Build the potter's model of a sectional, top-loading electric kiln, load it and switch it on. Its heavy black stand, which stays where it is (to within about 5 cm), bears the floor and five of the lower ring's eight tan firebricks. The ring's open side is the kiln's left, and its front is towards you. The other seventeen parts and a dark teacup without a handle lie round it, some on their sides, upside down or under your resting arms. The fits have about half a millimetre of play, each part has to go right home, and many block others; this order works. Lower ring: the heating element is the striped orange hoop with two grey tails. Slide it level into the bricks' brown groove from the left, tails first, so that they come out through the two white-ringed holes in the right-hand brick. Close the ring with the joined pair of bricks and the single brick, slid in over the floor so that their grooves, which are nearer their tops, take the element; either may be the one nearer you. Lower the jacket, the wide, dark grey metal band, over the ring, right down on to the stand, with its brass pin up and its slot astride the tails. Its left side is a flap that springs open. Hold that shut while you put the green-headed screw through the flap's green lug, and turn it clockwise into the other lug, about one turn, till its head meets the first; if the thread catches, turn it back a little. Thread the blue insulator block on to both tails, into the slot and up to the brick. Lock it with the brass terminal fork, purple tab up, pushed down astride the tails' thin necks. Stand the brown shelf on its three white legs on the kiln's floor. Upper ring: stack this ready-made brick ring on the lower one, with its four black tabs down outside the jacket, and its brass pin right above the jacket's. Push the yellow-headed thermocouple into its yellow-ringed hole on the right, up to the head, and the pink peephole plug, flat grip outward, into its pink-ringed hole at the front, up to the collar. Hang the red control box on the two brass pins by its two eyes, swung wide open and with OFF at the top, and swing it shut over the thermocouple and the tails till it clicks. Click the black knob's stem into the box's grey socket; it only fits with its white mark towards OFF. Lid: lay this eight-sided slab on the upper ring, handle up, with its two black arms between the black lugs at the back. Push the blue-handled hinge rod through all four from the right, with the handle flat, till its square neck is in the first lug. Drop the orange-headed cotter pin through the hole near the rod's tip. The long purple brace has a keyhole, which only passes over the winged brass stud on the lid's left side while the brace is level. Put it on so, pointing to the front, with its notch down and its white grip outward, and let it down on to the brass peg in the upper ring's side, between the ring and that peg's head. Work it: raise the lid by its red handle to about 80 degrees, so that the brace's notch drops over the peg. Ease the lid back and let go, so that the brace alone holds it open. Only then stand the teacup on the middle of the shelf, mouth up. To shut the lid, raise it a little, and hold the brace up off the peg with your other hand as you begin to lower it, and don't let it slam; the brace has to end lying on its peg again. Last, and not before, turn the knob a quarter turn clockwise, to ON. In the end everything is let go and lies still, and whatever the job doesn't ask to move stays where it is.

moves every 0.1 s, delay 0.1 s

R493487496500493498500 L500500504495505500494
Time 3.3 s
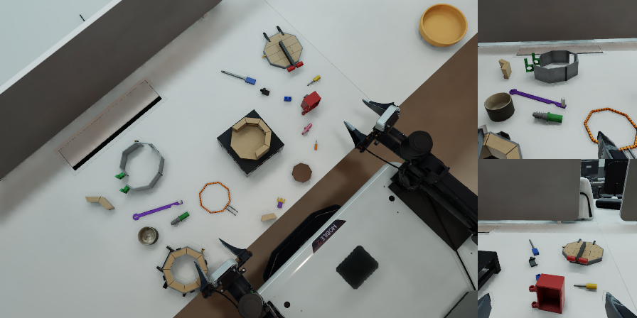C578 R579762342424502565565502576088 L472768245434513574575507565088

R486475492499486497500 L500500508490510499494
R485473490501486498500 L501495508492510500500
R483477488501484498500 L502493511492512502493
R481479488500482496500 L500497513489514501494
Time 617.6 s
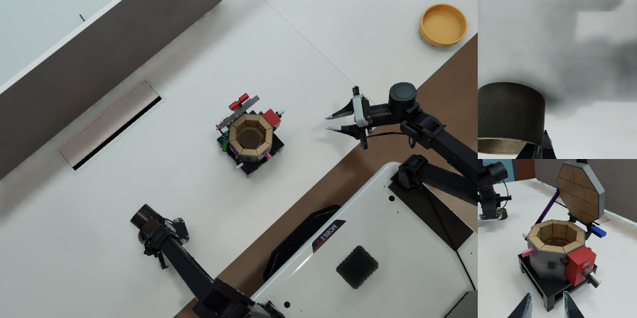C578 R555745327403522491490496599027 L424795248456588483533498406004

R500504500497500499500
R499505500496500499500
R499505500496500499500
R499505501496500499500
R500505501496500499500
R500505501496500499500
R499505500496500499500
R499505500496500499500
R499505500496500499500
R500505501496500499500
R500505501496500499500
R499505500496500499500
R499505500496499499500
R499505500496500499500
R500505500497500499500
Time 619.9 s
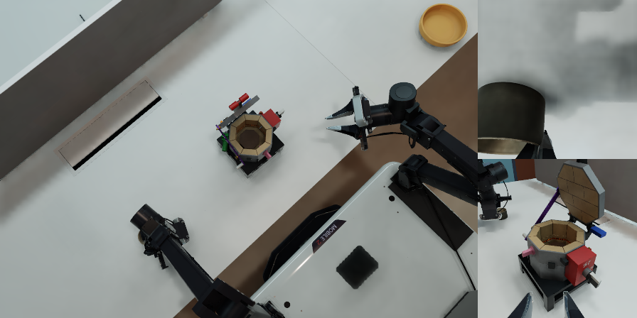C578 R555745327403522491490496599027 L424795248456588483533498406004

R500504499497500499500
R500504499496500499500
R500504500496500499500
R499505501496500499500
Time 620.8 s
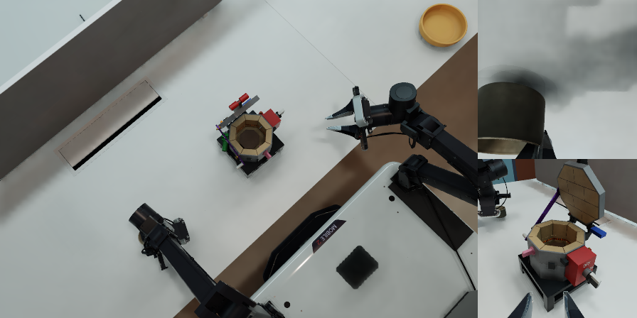C578 R555745327403522491490496599027 L425790248457589482532497405004

R499505500496499499500 L524479522500513503497
R499505500496500499500 L531475524500515503497
R499505500496500499500 L538469525500517503497
R500504500497500499500 L542464525500518504497
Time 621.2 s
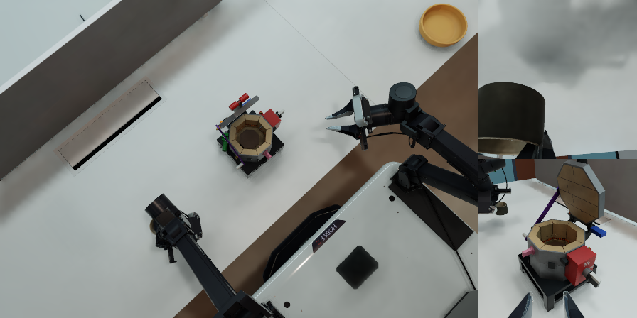C578 R555745327403522491490496599027 L437781257454588491515498401004

R500505501496500499500 L542463522500518504497
R500505501496500499500 L541463519500518504497
R499505500496500499500 L541462519500518504497
R499505500496499499500 L541461521501518504497
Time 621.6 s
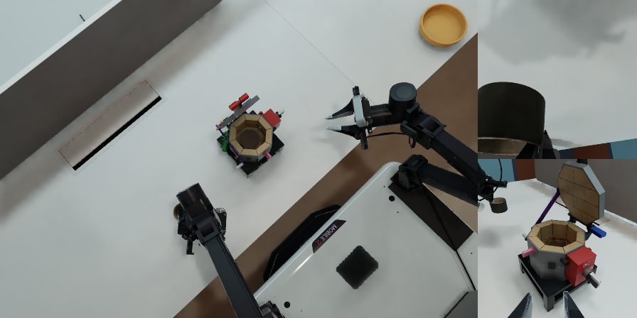C578 R555745327403522491490496599027 L455768266451587504490498401004

R499505500496500499500 L541462522501518504497
R500505500496500499500 L535468521501516504497
R500504500497500499500 L528474520501513504497
R499505500496500499500 L524478519501512504497
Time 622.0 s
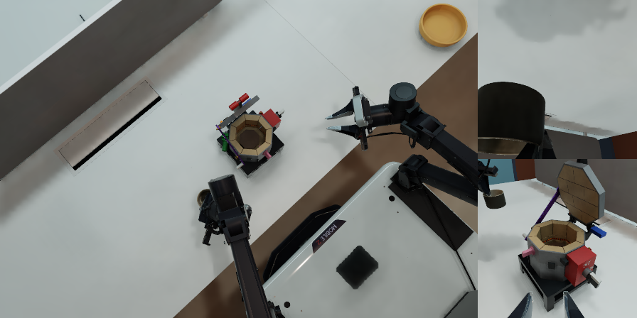C578 R555745327403522491490496599027 L471755275452586516467499406004

R499505500496500499500 L515485514501508503497
R500505501496500499500 L515488517501508503497
R500505501496500499500 L519487524502510503497
R499505500496500499500 L524485530503512503497
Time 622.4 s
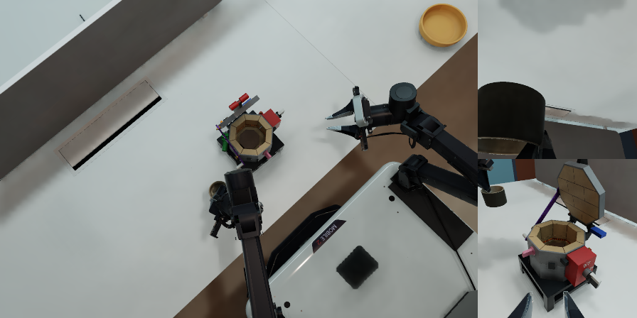C578 R555745327403522491490496599027 L479750280453585523455499411004

R499505500496499499500 L515489521502508503497
R499505501496500499500 L512493522501508503497
R499505500496500499500 L514495529502509504497
R500504500497500499500 L519495536503511504497
